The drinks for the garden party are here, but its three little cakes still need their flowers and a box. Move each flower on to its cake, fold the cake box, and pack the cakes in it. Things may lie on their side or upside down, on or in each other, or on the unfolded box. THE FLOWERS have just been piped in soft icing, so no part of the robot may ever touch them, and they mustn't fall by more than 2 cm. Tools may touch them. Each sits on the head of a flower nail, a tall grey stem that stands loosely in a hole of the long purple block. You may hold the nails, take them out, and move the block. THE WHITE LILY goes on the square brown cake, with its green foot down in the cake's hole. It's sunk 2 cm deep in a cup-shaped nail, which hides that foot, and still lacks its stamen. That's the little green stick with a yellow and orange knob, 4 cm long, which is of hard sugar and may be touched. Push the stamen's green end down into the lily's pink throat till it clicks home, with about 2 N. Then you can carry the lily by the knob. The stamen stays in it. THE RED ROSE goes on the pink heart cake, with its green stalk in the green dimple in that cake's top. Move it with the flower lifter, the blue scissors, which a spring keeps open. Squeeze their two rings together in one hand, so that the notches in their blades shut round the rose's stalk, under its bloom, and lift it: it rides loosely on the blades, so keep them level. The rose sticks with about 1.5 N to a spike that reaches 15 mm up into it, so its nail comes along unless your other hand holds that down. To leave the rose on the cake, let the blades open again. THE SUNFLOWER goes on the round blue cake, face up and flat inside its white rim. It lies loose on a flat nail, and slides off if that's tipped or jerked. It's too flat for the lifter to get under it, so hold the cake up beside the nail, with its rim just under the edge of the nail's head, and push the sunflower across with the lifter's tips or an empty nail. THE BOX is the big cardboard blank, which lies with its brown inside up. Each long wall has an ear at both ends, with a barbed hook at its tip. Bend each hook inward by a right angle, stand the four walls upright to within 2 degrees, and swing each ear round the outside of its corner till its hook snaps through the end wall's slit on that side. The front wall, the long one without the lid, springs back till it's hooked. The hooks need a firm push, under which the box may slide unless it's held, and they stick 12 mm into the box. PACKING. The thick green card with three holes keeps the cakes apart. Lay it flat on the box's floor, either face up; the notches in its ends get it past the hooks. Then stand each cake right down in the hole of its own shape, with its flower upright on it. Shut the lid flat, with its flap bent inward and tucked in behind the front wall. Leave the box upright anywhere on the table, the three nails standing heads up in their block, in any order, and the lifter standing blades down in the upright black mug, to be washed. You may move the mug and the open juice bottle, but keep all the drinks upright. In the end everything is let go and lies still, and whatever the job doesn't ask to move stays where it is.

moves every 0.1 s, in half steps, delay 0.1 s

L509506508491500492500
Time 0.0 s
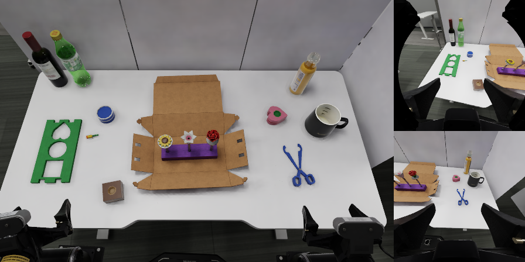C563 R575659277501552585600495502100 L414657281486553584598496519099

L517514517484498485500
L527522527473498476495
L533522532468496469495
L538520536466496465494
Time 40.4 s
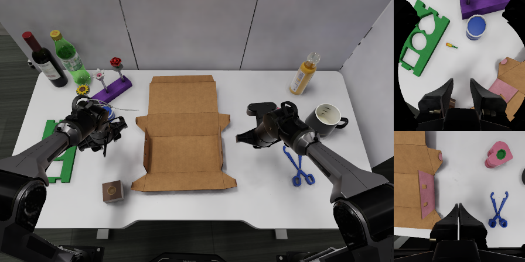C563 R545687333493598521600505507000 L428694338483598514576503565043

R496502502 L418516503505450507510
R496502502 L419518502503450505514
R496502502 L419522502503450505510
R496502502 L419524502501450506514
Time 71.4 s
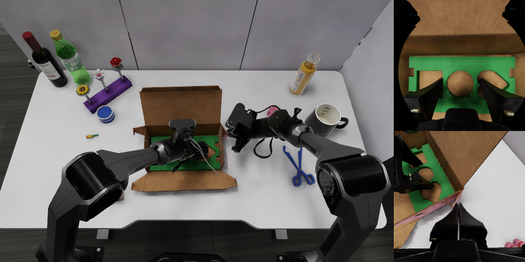C563 R528699347449581529547498588000 L492712337498594533600499507082

R453492460492486509500 L485550470489502507500
R447490455490484510500 L500546472492504504500
R442488448488480511500 L514542473494506498500
R435486440486478514500 L523540472495508496500
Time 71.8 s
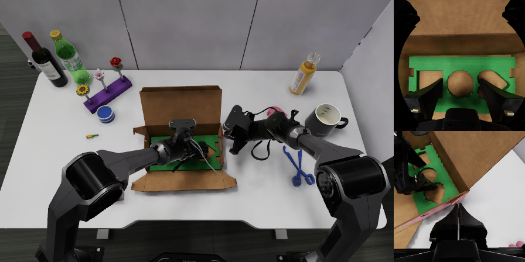C563 R524699344447581527544499590000 L492712337498594533600499507082

R434486439484478513500 L536536475496508492500
R435484437484478513500 L541532474499510489500
R430484434483476515500 L548530475500512487500
R430484434483476515500 L548530475500510487500
R432484435483476515500 L548530475499512489500
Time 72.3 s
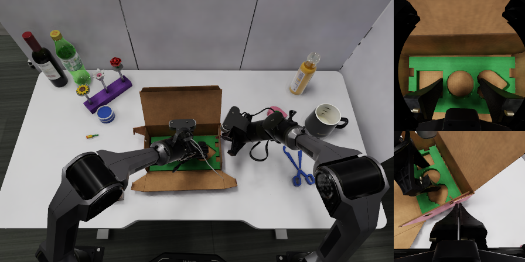C563 R524699344447581526543499590000 L493712337498594533600499507082

R432484435483476515500 L548530475499512489500
R432484435483476515500 L547530476499512489500
R432484435483476515500 L547530476499510489500
R432484435483476515500 L548530475499510489500
R448486450487482513500 L525538472495508493500
R465490464490488510500 L504546470492504501500
R479490478494494508500 L485554467488502508500
R492492488496498505500 L466558465486500514500
R492494488496498505500 L466558465486500514500
R498494490 L458560463485498516500
R505494497497500503500 L447564460482496519500
R512486497 L450562463482496519500
R517480498497502503500 L450560463483496517500
R518476497 L453560462483496517500
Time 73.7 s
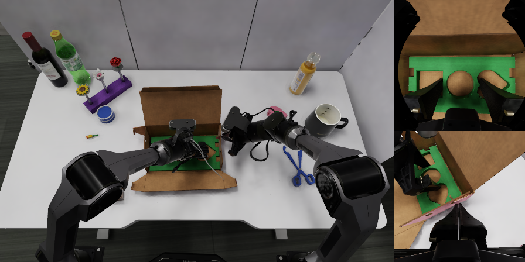C563 R525698344447581526543500590000 L492712337498594533600499507082

R517476498 L455560464483496517500
R514480498 L453560462483496517500
R514480498 L453560462483496517500
R513476500 L455560464483496517500
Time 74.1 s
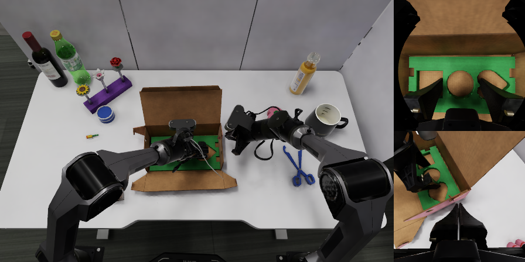C563 R527696344447581525543500590000 L492712337498594533600499507082

R513474500 L455560464483496517500
R510476500 L455560464483496517500
R504480501 L455560464483496517500
R502484501 L455560464483496517500
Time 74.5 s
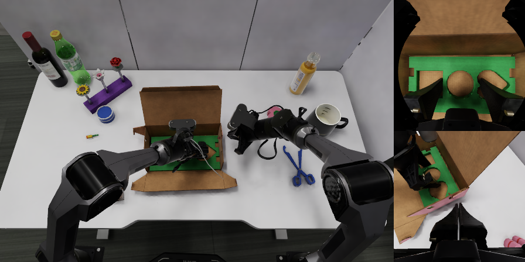C563 R529695343447581525543500590000 L492712337498594533600499507082

R502486501 L455560464483496517500
R502486501 L455560464483496517500
R502486501 L455560464483496517500
R502486501 L455560464483496517500
R502486501 L455560464483496517500
R502488501 L454560465483496517500
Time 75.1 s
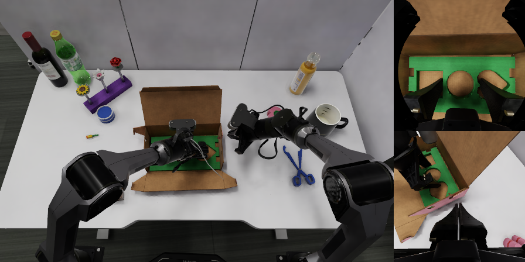C563 R529694344446581525543501590000 L492712337498594533600499507082

R502494501 L455560464483496517500
L455560464483496517500
L455560464483496517500
L455560464483496517500
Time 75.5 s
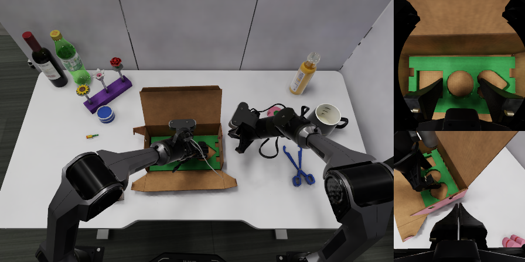C563 R529693344446580525544501590000 L492712337498594533600499507082

R498494486497508495514 L455560464483496517500
R498490473492516491507 L455560464483496517500
R498486455487526487506 L455560464483496517500
R494486441485530483500 L455560464483496517500
R496488448490528484500 L455560464483496517500
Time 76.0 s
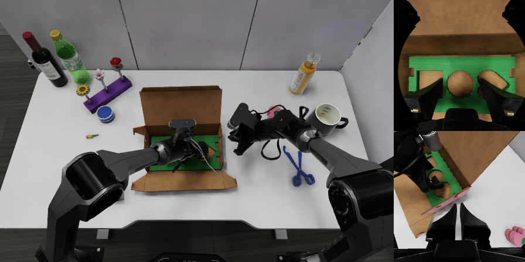C563 R528689337453585525553504585008 L492712337498594533600499507082

R498490458493526487500 L454560465483496517500
R497490459498526490506 L455560464483496517500
R497490456499526492506 L455560464483496517500
R495488455503526493507 L455560464483496517500
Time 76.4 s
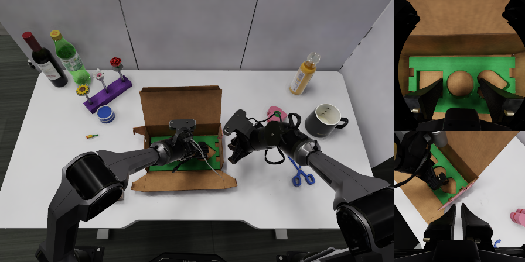C563 R528687329463589527565504576013 L492712337498594533600499507082

R494486457505526494505 L455560464483496517500
R494488462507524495506 L455560464483496517500
R493490467507520498500 L455560464483496517500
R493502464506520499506 L455560464483496517500
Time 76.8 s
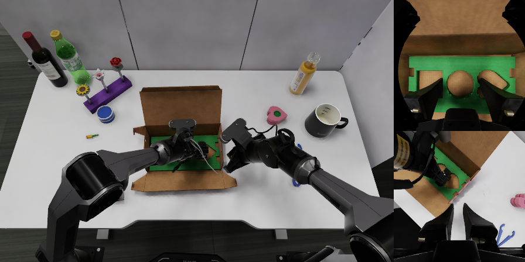C563 R527684322472590533575499566021 L492712337498594533600499507082

R490512458506522499505 L455560464483496517500
R490524458504522501506 L455560464483496517500
R490528464503520500500 L455560464483496517500
R489530463504518501505 L454560465483496517500
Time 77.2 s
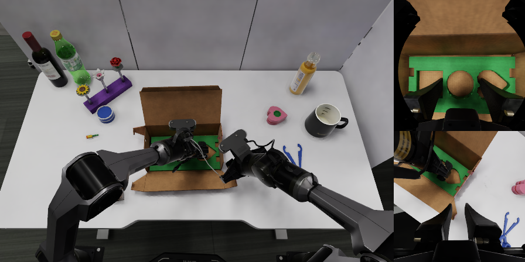C563 R527687315478590537583497556028 L492712337498594533600499507082

R489532460503518503500 L455560464483496517500
R487534459505516504500 L455560464483496517500
R487534459503514505500 L455560464483496517500
R484532462503512505500 L455560464483496517500
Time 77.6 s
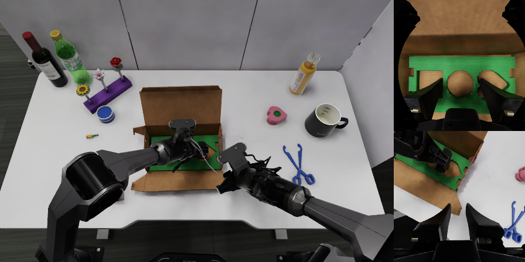C563 R526692309483590541588495547031 L492712337498594533600499507082

R486530463502510507500 L455560464483496517500
R487532462501508508500 L455560464483496517500
R487534462499506507500 L455560464483496517500
R488532464499504507500 L455560464483496517500
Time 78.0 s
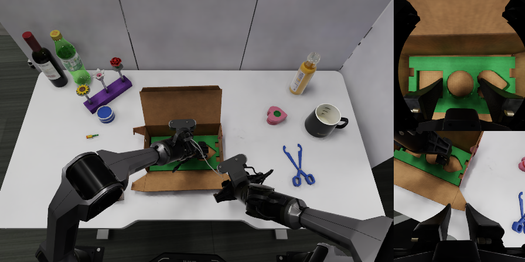C563 R526695304484588544592497540031 L492712337498594533600499507082

R488528467498502506500 L455560464483496517500
R492524475 L455560464483496517500
R492524478 L455560464483496517500
R493524477496498502500 L455560464483496517500
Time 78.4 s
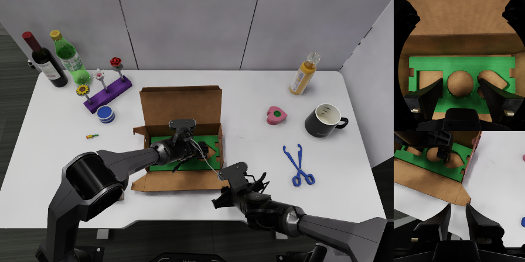C563 R525697301483587546593499537031 L492712337498594533600499507082

R494524475 L454560465483496517500
R494524475496498502500 L455560464483496517500
R494524475496498502500 L455560464483496517500
R495522478 L455560464483496517500
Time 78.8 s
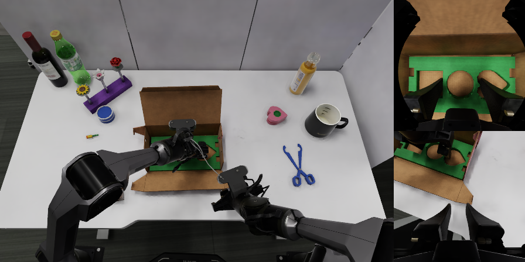C563 R524699299482587546594501535031 L492712337498594533600499507082

R497520482 L455560464483496517500
R497516485 L455560464483496517500
R497516488496496499500 L455560464483496517500
R498516486497496497500 L455560464483496517500
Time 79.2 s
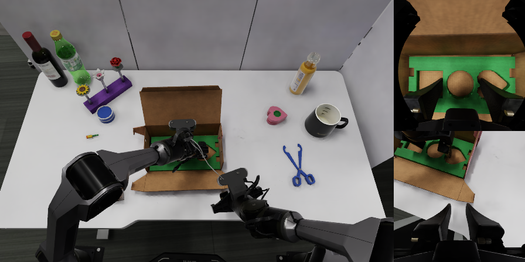C563 R524699298481587546594502535031 L492712337498594533600499507082

R498514486497496497500 L455560464483496517500
R500514487497494497500 L455560464483496517500
R499514489497494497500 L455560464483496517500
R499514489497494497500 L455560464483496517500
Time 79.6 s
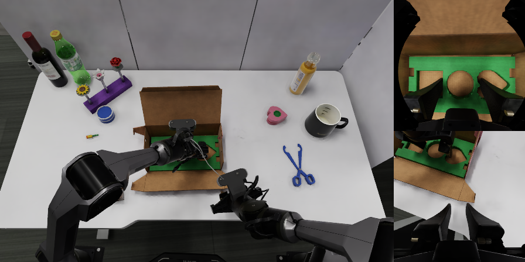C563 R524699298481586546594502535031 L492712337498594533600499507082

R500514490497496497500 L455560464483496517500
R500514487495496496500 L455560464483496517500
R500514487495496496500 L455560464483496517500
R499514489494494498500 L455560464483496517500
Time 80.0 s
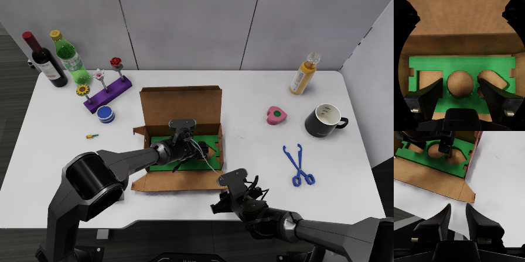C563 R524699298481586547594502534031 L492712337498594533600499507082

R499514489496494499500 L455560464483496517500
R499514489496494499500 L455560464483496517500
R499514489 L455560464483496517500
R499514489 L455560464483496517500
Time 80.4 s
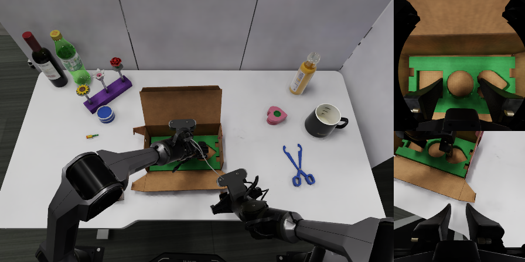C563 R523699298481587546593502535031 L492712337498594533600499507082

R500514490 L455560464483496517500
R500514490 L455560464483496517500
R500514490 L455560464483496517500
R500514490 L455560464483496517500
R500514490 L455560464483496517500
R502514488 L455560464483496517500
R502510491 L455560464483496517500
R499506494 L455560464483496517500
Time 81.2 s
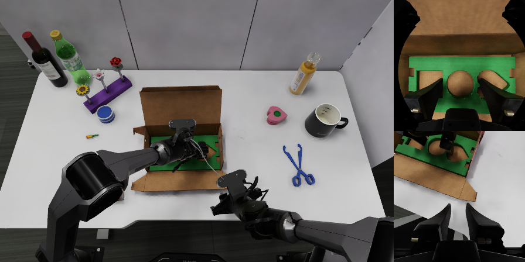C563 R524700297480587545593502537031 L492712337498594533600499507082

R499506494 L455560464483496517500
R500504497 L455560464483496517500
R499518494 L455560464483496517500
R499530494 L455560464483496517500
R499540494 L455560464483496517500
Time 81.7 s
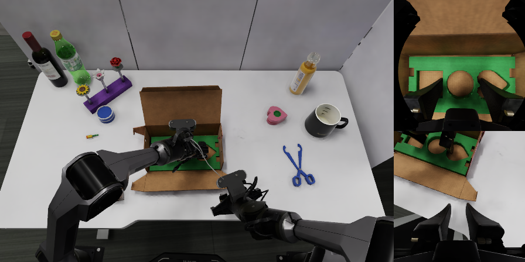C563 R524702297481587545593502536031 L492712337498594533600499507082

R498542493 L455560464483496517500
R497530495 L455560464483496517500
R498516496 L455560464483496517500
R498496512 L455560464483496517500
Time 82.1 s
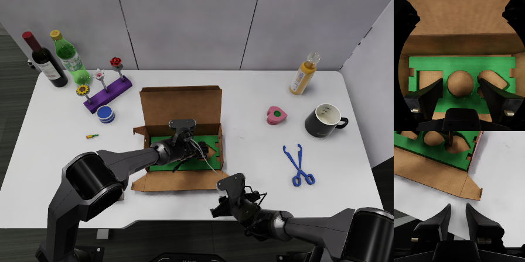C563 R523707297480587545593503536031 L492712337498594533600499507082

R500484526 L455560464483496517500
R499470543 L455560464483496517500
R496456556500502500500 L455560464483496517500
R494450562 L455560464483496517500
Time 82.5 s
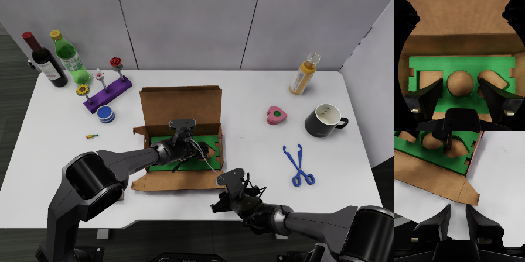C563 R524705302481588543593501537031 L492712337498594533600499507082

R495446567 L455560464483496517500
R496456559 L455560464483496517500
R498464550 L455560464483496517500
R496474546504496501500 L455560464483496517500
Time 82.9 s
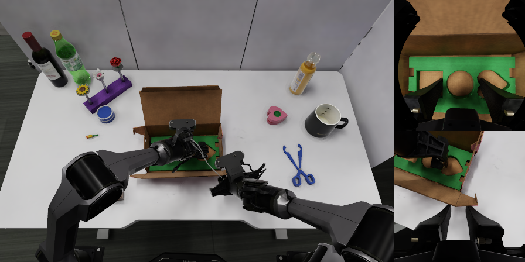C563 R523699311481588543593502536031 L492712337498594533600499507082

R496480546504496501500 L455560464483496517500
R495486542 L455560464483496517500
R493488538502496501500 L455560464483496517500
R493490528 L455560464483496517500
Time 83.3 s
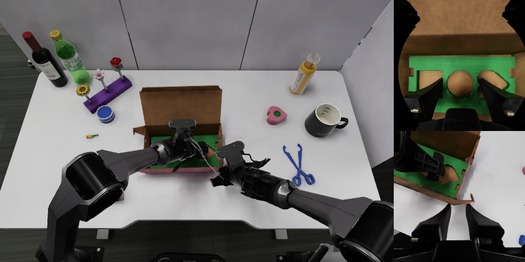C563 R524697317482588544593500538031 L492712337498594533600499507082

R491490524502482501500 L455560464483496517500
R491490524503466503500 L455560464483496517500
R490490522503454503500 L455560464483496517500
R487490523505450504500 L455560464483496517500
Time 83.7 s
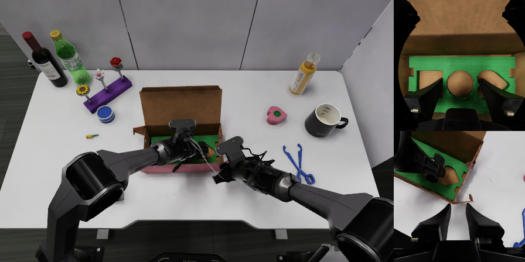C563 R525697318477589539586500551031 L492712337498594533600499507082

R485490522507450503500 L455560464483496517500
R483490517507448503500 L455560464483496517500
R483490517507448503500 L455560464483496517500
R483488515506448502500 L455560464483496517500
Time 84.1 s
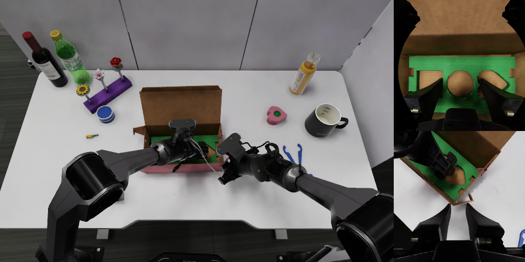C563 R524697320466589530569502573031 L492712337498594533600499507082

R483488512506452502500 L455560464483496517500
R484488510506456502500 L455560464483496517500
R485490509505472504500 L455560464483496517500
R485490509503484503500 L455560464483496517500
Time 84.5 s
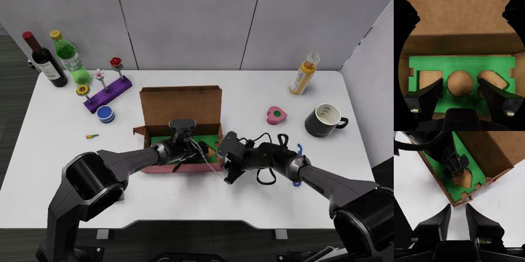C563 R524697321459589522550501587031 L492712337498594533600499507082

R488490508502494504500 L455560464483496517500
R489490507 L455560464483496517500
R489490507 L455560464483496517500
R489490507 L455560464483496517500
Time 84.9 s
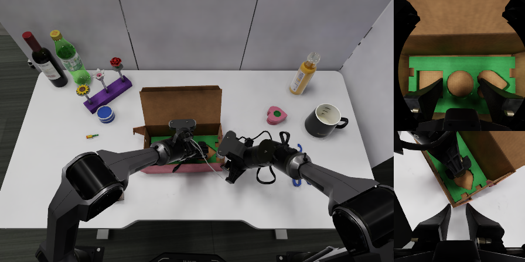C563 R524697321459589521548501588031 L492712337498594533600499507082

R489490507 L455560464483496517500
R489490507 L455560464483496517500
R489490507 L455560464483496517500
R489490507 L455560464483496517500
R489490507 L455560464483496517500
R491492505 L455560464483496517500
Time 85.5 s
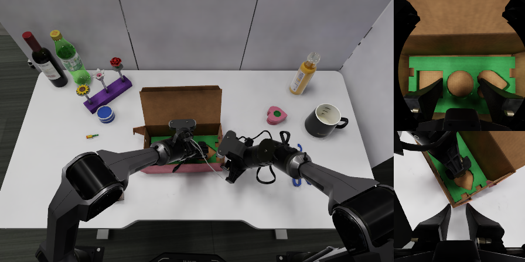C563 R524697321458589521547502588031 L492712337498594533600499507082

R486484512507500503500 L469556465486500512500
R479476519509500505500 L485552467489502507500
R472472519511500506500 L499548469490504502500
R467468519512498507500 L512544469493506499500
R463468514511498509500 L523540468493508497500
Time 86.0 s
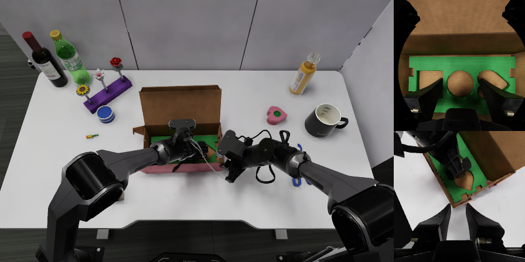C563 R522696322458588521547501589032 L492712337498594534600499508082

R463468511509498508500 L535538466495510493500
R464468510509498508500 L542536467496512492500
R460468509508496509500 L549534465496512489500
R460468509509494508500 L548534466496512489500
